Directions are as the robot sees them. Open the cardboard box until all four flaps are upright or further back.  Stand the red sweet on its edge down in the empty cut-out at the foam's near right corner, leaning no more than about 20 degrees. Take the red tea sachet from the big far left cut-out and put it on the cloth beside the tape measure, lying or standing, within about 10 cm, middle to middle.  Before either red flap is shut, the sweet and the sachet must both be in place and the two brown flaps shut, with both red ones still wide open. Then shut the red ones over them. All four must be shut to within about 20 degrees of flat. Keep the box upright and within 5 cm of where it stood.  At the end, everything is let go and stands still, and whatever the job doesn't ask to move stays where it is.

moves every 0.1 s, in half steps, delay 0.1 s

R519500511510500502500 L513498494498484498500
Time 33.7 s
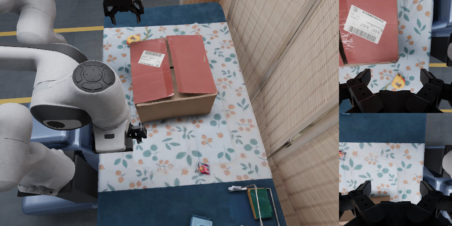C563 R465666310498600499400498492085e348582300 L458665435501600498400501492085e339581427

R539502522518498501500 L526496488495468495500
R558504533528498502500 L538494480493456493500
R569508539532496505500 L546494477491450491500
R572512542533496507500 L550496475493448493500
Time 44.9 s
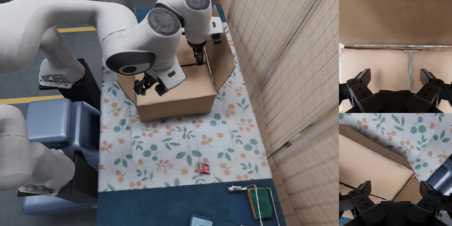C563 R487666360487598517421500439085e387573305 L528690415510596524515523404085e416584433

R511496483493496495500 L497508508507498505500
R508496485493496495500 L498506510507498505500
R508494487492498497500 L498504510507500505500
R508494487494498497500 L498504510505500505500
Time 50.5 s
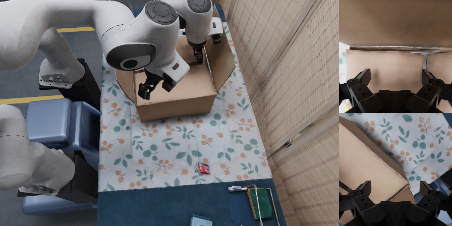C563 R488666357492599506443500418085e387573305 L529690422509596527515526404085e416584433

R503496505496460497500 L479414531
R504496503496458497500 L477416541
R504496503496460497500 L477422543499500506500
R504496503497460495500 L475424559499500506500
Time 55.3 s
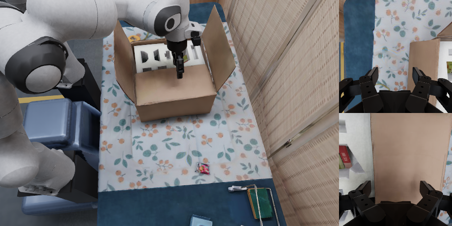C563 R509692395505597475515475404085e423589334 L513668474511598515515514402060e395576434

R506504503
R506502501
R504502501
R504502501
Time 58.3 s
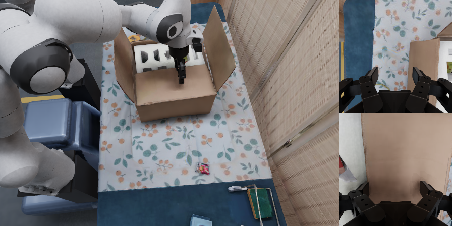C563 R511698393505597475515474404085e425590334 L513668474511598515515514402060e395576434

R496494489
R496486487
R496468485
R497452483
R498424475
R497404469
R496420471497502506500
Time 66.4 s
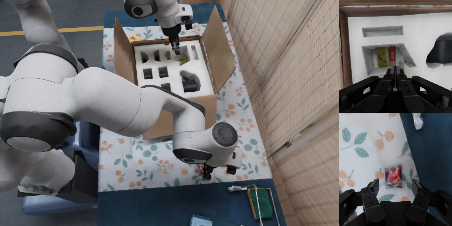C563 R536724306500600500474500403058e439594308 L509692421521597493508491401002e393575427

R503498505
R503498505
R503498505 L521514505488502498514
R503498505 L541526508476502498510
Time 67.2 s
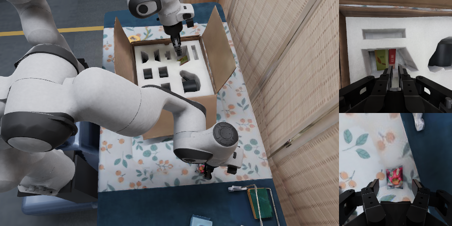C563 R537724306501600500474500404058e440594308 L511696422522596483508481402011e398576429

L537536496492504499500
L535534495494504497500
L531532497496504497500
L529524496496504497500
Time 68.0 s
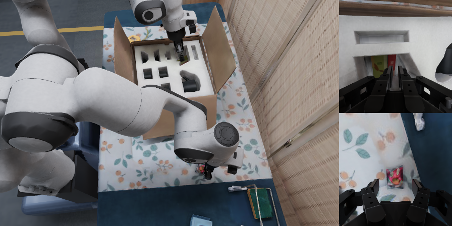C563 R537724306500600500474500404058e440594308 L514703422521596481508479403011e405579432

L527526494
L525520494
L525516496
L524510500
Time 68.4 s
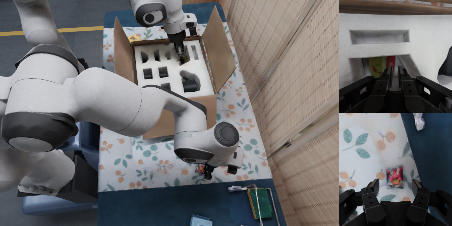C563 R537724306500600500474500404058e440594308 L514705421521596480508478403011e407580433

L524506502
L522506501
L522506501
L522506501
L522506501
L520506501
L520508501
L520508501
L520508501
L520508501
L520506501
L518506501
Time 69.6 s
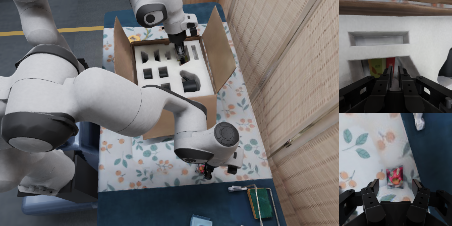C563 R537724306500600500473500404058e440594308 L515706421521596480508478403011e407580433

L514506500
L510504500
L508502501
L508502501
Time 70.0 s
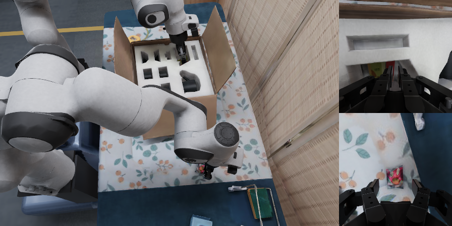C563 R537724306500600500473500404058e440594308 L516706421522595479507478403011e409581434

L508500501
L508500501
L508502501
L506502501
L506502501
L506502501
L506502501
L506506501
L508510503
L506514503
L506516503
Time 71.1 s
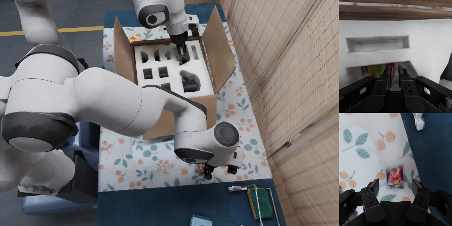C563 R537724306500600500473500404058e440594308 L517707421522595480506478403011e409581434

L506516503
L506516503
L504510501
L504506501
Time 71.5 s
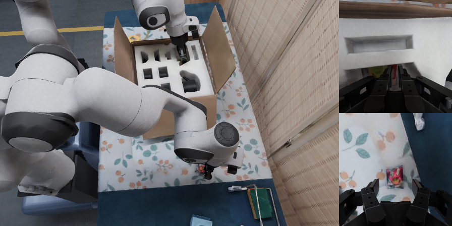C563 R537724306500600500473500404058e440594308 L517709421521596480506478403011e411582435

L504504501
L504504501
L504504501
L504502501
L504502501
L504502501
L504502501
L504502501
L504502501
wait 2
L502500502500498500507
L501500504500498500507
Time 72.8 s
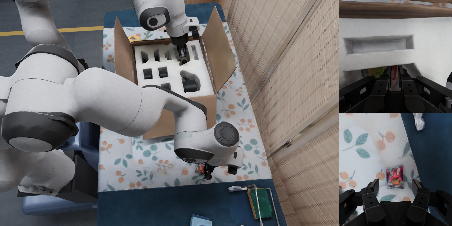C563 R537724306500600500473500404058e440594308 L517710421521596480506478403012e412582435

L501500506502498500509
L500502510
L498502510506498501507
L496502512510498502500
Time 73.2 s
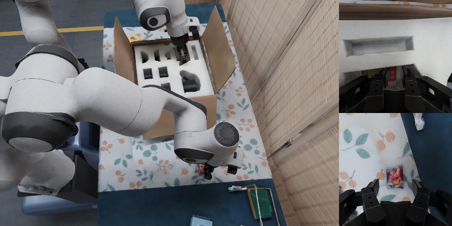C563 R537724306500600500473500404058e440594308 L518710421522596481505479402023e412582435

L496502514512496502506
L494502513512496500500
L494500511508494499500
L495500509506494501500
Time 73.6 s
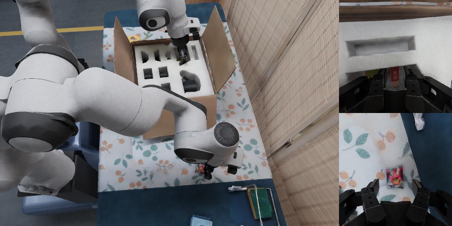C563 R537724306500600500473500404058e440594308 L518710422521597485504484401028e412582434

L493500507504494501500
L493502507502494500500
L493502507500494500500
L493502507500494500500
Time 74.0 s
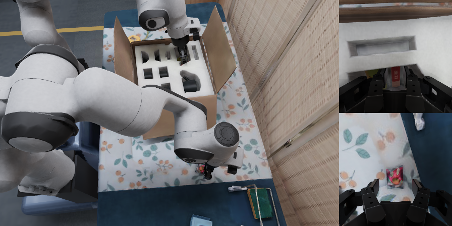C563 R537724306500600500473500404058e440594308 L518710423521597487504486401029e412582434

L493502507
L493502507
L493502509
L492502513
L492502515
L491502519
L491502519
L491502519
L491502519
L491502519
L491502519
L491502519
L491502519
L491502519
L494502511
L495502505500496500500
L498502500500498500500
hold
L498502500500498500492
L498502500500498500492
L498502498500498502494
L496500499
L496496499
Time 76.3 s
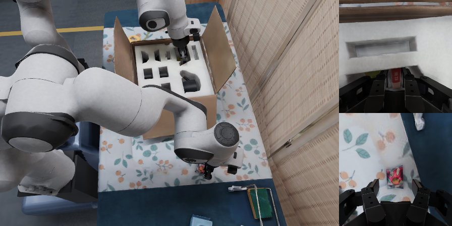C563 R537724306500600500473500404058e440594308 L519711423521597487503486401021e413583434

L500500500500500500500
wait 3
L500500500500500500494
L500500500500500500494
hold
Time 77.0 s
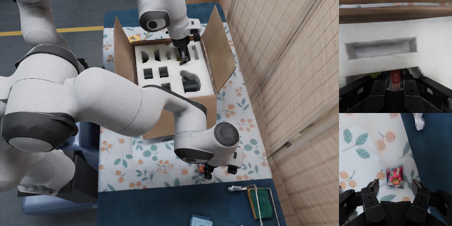C563 R537724306500600500473500404058e440594308 L519711423521597487503486401017e413583434

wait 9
L498494500
L498490500
L498486500500498498500
L498482500
L496478499
L496474499
L496474499
L496474499
L496474499
L496474499
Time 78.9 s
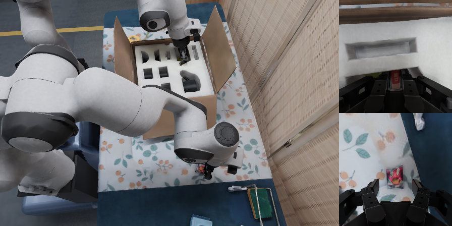C563 R537724306500600500473500404058e440594308 L519711423522597487503486401015e413583434

L494478499
L492484499
L490494496
L488500496
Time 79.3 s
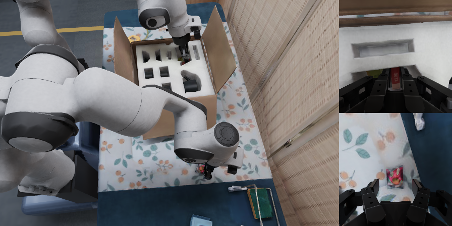C563 R537724306500600500473500404058e440594308 L520707423524596488503487401015e411582434

L488504496
L488506496
L488506496
L488506496
L488506496
L488506496
L488506496
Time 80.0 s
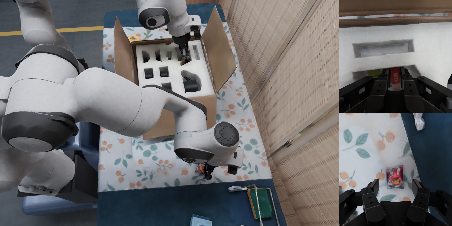C563 R537724306500600500473500404058e440594308 L520707423523596487504486401015e411582433

L490504496
L492504497
L492504497
L492504497
L492504497
L492504497
L492504497
L492504497
L492504497
L494504499
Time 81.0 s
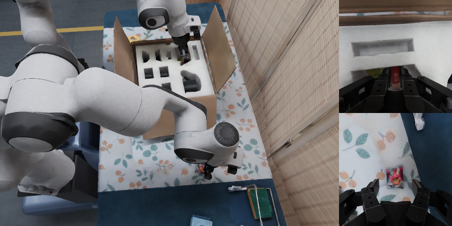C563 R537724306500600500473500404058e440594308 L519708423523596487504486401015e411581433

L496502501
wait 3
L500496502501496494500
L500492502502496488500
L500488502505494483500
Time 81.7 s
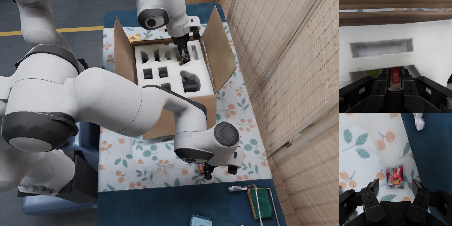C563 R537724306500600500473500404058e440594308 L518708422523597487505486401015e410581433

L502486502506494477500
L502478502505494479500
L504470503507494481500
L508462501508494485500
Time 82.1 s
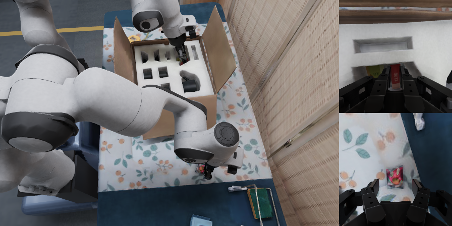C563 R537724306500600500473500404058e440594308 L517707423530595490507487401015e407580432

L510454502508494487500
L514450504510496489500
L513450506510496489500
L513444508511496494500
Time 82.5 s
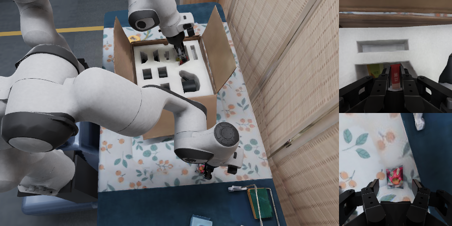C563 R537724306500600500473500404058e440594308 L517702422533594493509489401015e403578430

L515438510513496496500
L515430510512494500500
L517422511512494502500
L519418509512494504500
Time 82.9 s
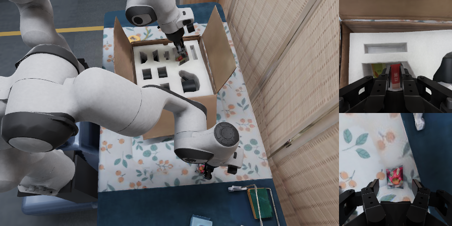C563 R537724306500600500473500404058e440594308 L516696423533595498512493401015e399577429

L521416509514494504500
L521436507510496502500
L523456506508498499500
L525474506505500497500
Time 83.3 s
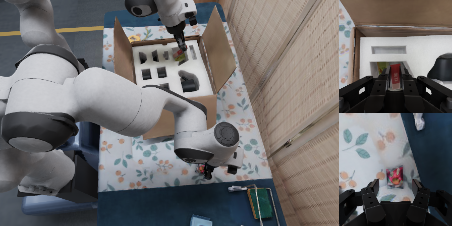C563 R537724306500600500473500404058e440594308 L515686423529596503515498401015e393575427

L529484507505500495500
L533488507503502494500
L533486507503502494500
L533486507503502494500
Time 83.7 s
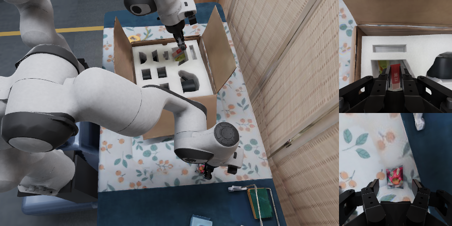C563 R537724306500600500473500404058e440594308 L514685423528596504516499401015e392575427

L533486507503502494500
L533486507503502494500
L535486507503502494500
L536486506503502494500
L534488505503502494500
L530492503
L528494502
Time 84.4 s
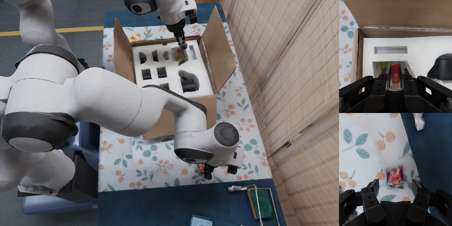C563 R537724306500600500473500404058e440594308 L515685424528596504516500401015e392575427

L528494502
L528494502
L526496500
L520498499
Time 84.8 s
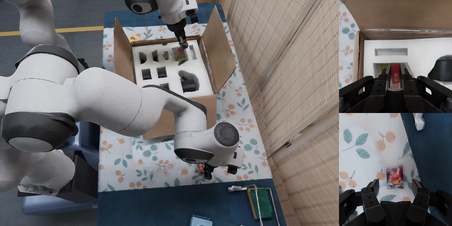C563 R537724306500600500473500404058e440594308 L517684424529595505515500401015e393575427

L514502498
L508502499
L506502499
L504500501
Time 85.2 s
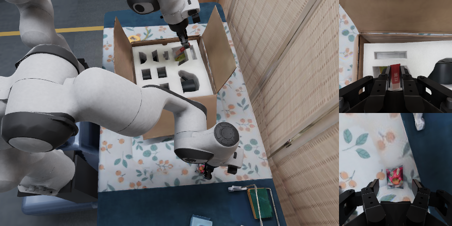C563 R537724306500600500473500404058e440594308 L518684424529595505515500401015e394575427

L504500499
L504500499
L504500499
L492486523498500502500
L482472550497500506500
L472462564499502508500
L456458574496502510500
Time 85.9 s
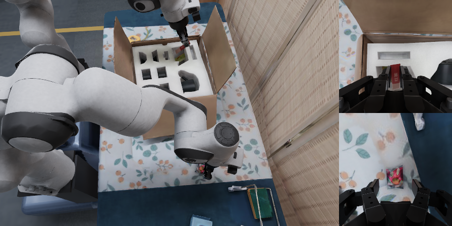C563 R537724306500600500473500404058e440594308 L517683429528596505516501401015e393575428

L444456574496504512500
L439462569496504512500
L434468571496504512500
L430476570494504511500
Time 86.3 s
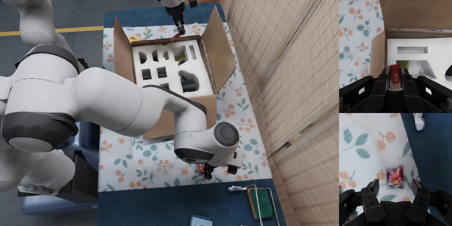C563 R537724306500600500473500404058e440594308 L511677441522597505516502401015e388574428

L429482566494504511500
L423490565494504511500
L419494564494504511500
L420498558494504511500
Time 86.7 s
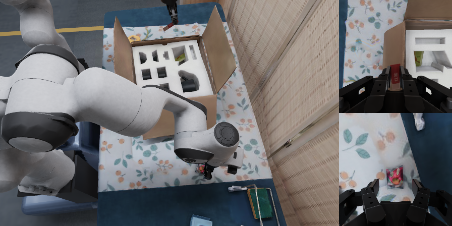C563 R537724306500600500473500404058e440594308 L504676451516599505516502401015e384574429

L418502558494506511500
L418504558492506511500
L420506556493506509500
L420512556493504509500
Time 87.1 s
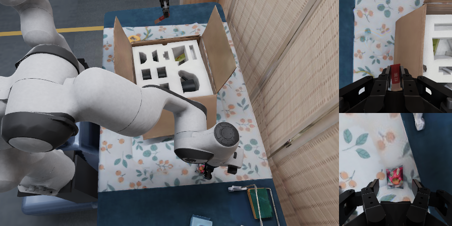C563 R537724306500600500473500404058e440594308 L495676462509599504516502401015e381573430

L418516556495504509500
L421518553495504509500
L421524553495506509500
L421528555496506510500
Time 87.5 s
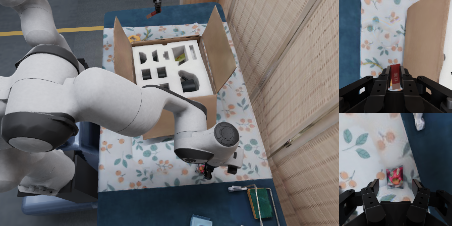C563 R537724306500600500473500404058e440594308 L486679472504600502516501401015e380573431

L421530553496506510500
L423538551496506512500
L426544549496506512500
L430548546496506512500
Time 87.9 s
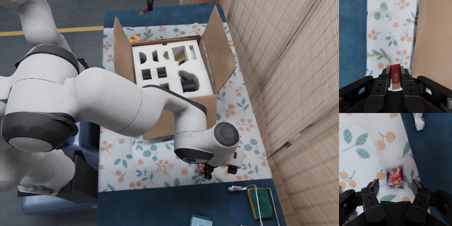C563 R537724306500600500473500404058e440594308 L476684481498600500516501401015e379573432

L434558544496506512500
L439566543496506512500
L443568542498506512500
L449578539498506510500
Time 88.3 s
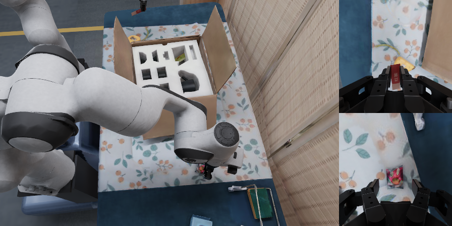C563 R537724306500600500473500404058e440594308 L466692489490599499515500401015e382574435

L456584536499506508500
L461586532497506508500
L465590527497506508500
L470594524497506508500
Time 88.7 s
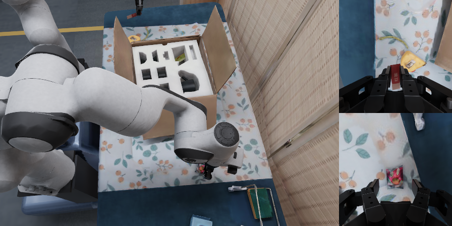C563 R537724306500600500473500404058e440594308 L461702494484599498515501401015e388575439

L475594520497506508500
R500510500 L477598515497506508500
R502520500500498500500 L482598511497506508500
R504526501500496500500 L486592510499506508500
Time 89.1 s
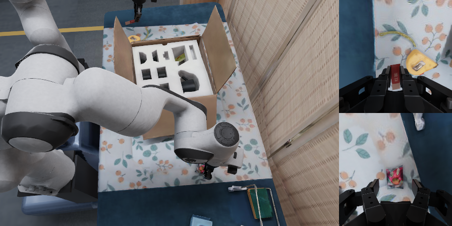C563 R537724306500600500473500404058e440595308 L456717496478597497514500401015e398578444

R502526500 L493570509499506504500
R504528501 L500558510
R506526501500494500500 L505548509
R506524499500494500500 L507544509
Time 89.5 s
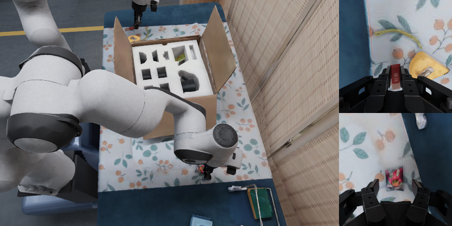C563 R537727306500600500474500403058e441596308 L455726496475597497513500401015e404581448

R508520499500494500500 L505540507
R508518499500494500500 L505536507
R510514500502494500500 L505528507
R510510502 L505524505
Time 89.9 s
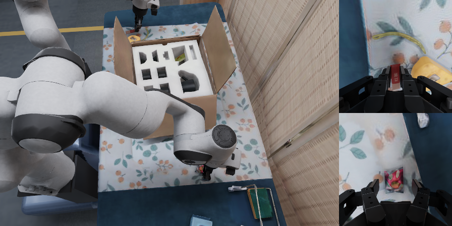C563 R536730306500600499475499403058e443597308 L455731497474597497512500401015e408583450

R510506502 L505522505
R510504500 L503522505
R510504500 L503524505
R510504500 L503520505
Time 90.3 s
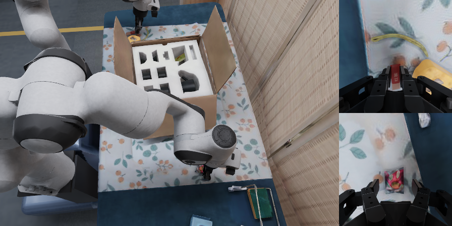C563 R537730306500600499475499403058e443597308 L455734497474597497512501401015e410585451

R510504500 L503514505
R508506499 L505510505
R508506499 L506506503
R504504501 L504506503
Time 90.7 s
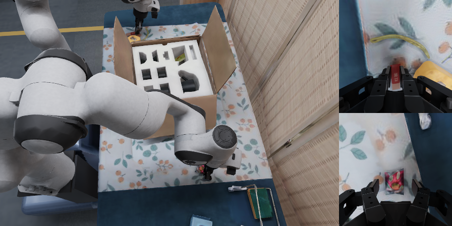C563 R537731306500600499476499403058e443598308 L455735497474597498512501401015e411585451

R504502503 L504506503
L504506503
L504506503
L504506503
L504506503
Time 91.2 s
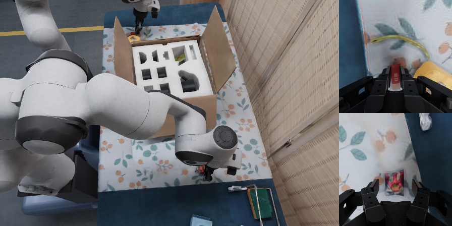C563 R538731306500600500477500403058e444598308 L455735497475597498512501401015e411585451

L502506500
L500506498
L501506496
L501506496
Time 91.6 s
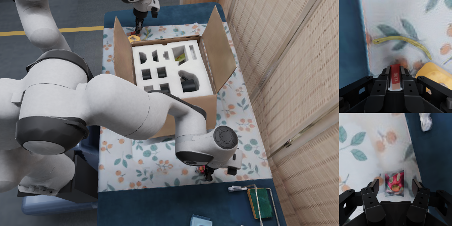C563 R538731306500600500477500403058e444598308 L455736498475597498512501401015e411585452

L501506496
L501504496
L501504496
L501504496
L501504496
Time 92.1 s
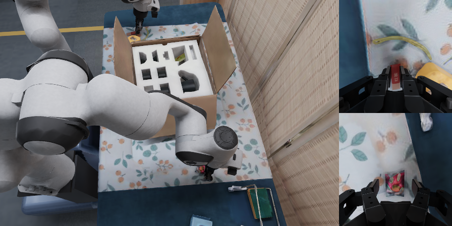C563 R538731306500600500477500403058e444598308 L455736498475597498512501401015e411585452

R498506500 L501504496498500500515
R498512500 L501504496498500500515
R498514500 L501504496498500500512
R500518500 L501500496
